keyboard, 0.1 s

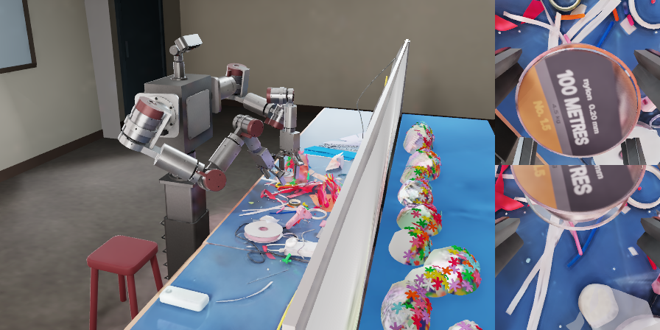R 124 734 1812, 43 83 36, 64 0 -77, 82. L 179 728 1860, 1 100 1, 64 0 -77, 76. Camera 888, 0 34 94, 100 0 0

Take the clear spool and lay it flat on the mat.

L> a4 s3 x11
